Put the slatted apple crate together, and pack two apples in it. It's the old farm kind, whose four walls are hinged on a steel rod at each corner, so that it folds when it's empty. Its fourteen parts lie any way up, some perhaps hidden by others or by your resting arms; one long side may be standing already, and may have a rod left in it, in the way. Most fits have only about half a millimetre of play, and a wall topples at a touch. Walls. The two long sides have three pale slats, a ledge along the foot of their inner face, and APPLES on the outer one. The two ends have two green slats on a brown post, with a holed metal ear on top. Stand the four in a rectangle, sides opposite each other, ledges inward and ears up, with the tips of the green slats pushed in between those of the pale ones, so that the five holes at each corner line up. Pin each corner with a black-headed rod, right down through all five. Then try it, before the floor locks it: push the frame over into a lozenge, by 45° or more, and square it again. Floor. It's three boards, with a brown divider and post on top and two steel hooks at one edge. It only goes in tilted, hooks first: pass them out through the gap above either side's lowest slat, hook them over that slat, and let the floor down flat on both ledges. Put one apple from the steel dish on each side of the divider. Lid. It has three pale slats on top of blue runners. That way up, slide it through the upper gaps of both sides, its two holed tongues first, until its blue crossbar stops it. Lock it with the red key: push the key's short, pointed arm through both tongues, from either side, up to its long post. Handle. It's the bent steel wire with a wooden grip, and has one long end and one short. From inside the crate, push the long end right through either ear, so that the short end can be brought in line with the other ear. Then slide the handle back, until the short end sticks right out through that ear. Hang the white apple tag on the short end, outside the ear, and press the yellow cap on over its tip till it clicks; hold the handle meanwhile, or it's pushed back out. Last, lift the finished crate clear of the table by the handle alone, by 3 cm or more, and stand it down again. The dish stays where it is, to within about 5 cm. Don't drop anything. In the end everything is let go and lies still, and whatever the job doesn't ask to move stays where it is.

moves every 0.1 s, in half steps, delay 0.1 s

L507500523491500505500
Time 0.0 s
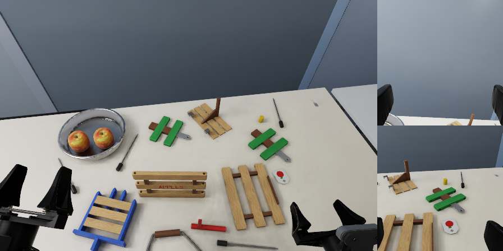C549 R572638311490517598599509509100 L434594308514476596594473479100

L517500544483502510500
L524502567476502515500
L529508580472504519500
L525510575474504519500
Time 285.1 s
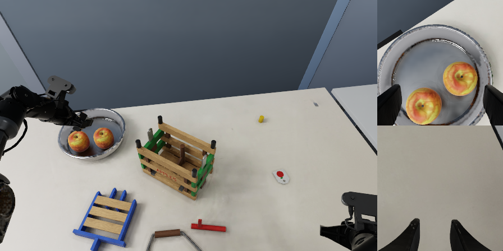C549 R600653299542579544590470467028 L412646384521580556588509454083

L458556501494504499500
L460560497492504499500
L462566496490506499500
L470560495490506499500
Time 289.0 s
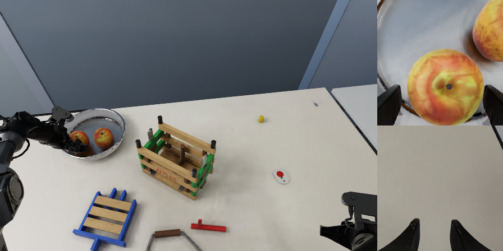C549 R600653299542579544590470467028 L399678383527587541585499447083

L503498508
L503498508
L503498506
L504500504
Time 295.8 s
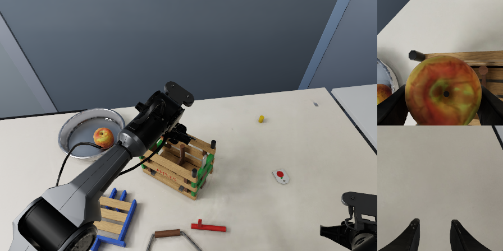C549 R600653299542579544590470467028 L482635365497583555581534452065

L500556500493496509490
L502566500489498509490
L500568500487498509490
L500566500487498507490
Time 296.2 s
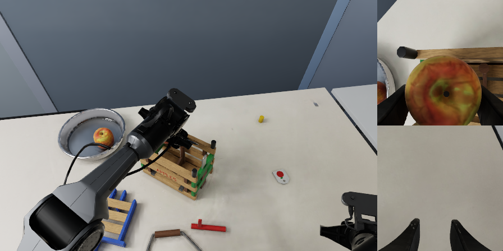C549 R600653299542579544590470467028 L482643365493585552580536452065

L500564500489496505490
L500562500490494503490
L502562500490496503490
L504562500490498503490
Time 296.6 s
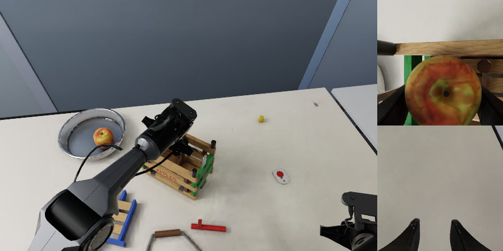C549 R600653299542579544590470467028 L482653365489588546580536451065

L504542500494500501490
L506536501494500503490
L506532501496500504490
L506534501495500505490
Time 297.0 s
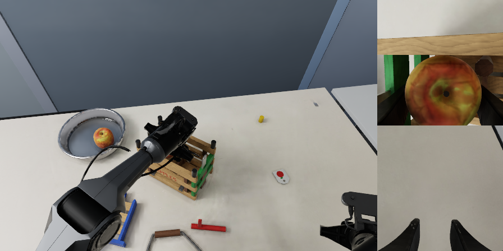C549 R600653299542579544590470467028 L482662365486590542579536450065

L504526498
L504522498
L502518498498498502490
L504518498498498502490
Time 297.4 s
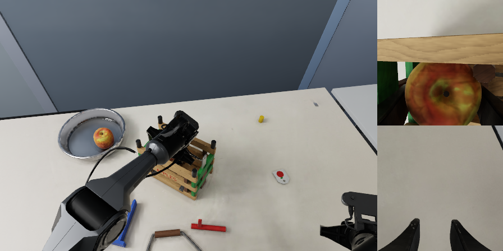C549 R600653299542579544590470467028 L482665365484590540578537449065

L504520498498498504490
L502520498
L502518498498498504490
L502512498
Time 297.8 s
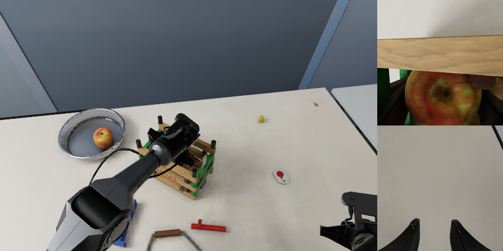C549 R600653299542579544590470467028 L482669365482590539578537450065

L502508498
hold
hold
hold
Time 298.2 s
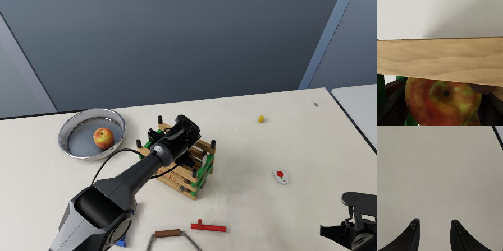C549 R600653299542579544590470467028 L482670365481590539578538450065

L502500500500500500514
L502500500500500500505
hold
hold
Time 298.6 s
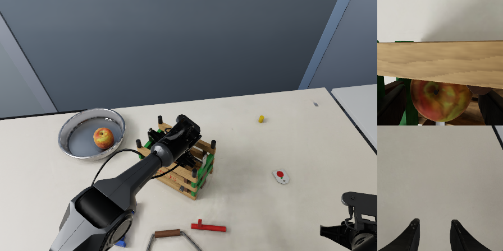C549 R600653299542579544590470467028 L483670365481590539578538450072

hold
hold
hold
L498480500502502496500
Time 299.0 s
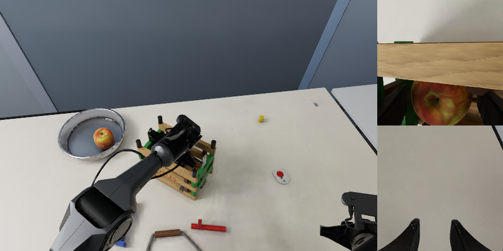C549 R600653299542579544590470467028 L483670365481590539578538450070

L496458502505502491500
L496438500507504489500
L502422502512504485500
L500420504512504487500
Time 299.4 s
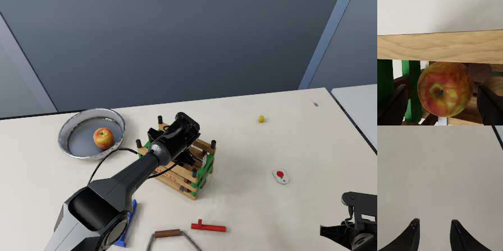C549 R600653299542579544590470467028 L483664364484590541579537450070

L500422502511502489500
L498424500513504491500
L498422498513506491500
L494420499513506491500
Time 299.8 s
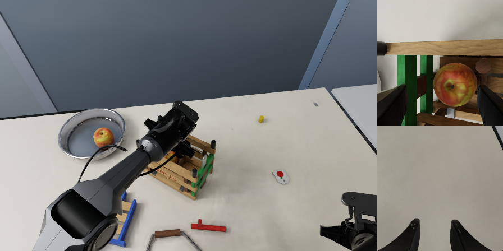C549 R600653299542579544590470467028 L483653365489588547580536452070

L491420505515506492500
L469414521515508490500
L449408536516510488500
L432422547514514487500
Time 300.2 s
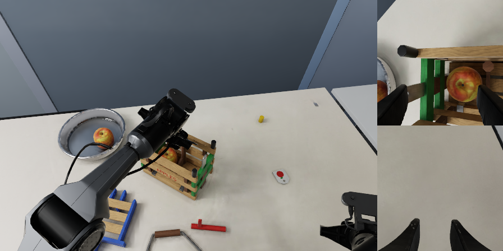C549 R600653299542579544590470467028 L480640366493585553580536452070

L428436548510516487500
L432446547510518487500
L458462529507514489500
L458476529505516489509
